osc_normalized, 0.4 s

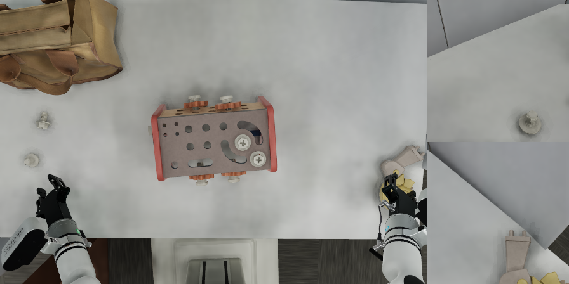R 287 -413 94, 31 -43 -85, -69 -71 11, 50. L 283 387 66, 45 53 -72, 76 -65 0, 36. Camera 489 4 858, -13 0 -99, 0 -100 0

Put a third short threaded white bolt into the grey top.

[0.000, 0.000, 0.000, 0.000, 0.000, 0.000, -0.64, 0.127, 0.150, -0.044, 0.263, -0.219, -0.015, -0.15]
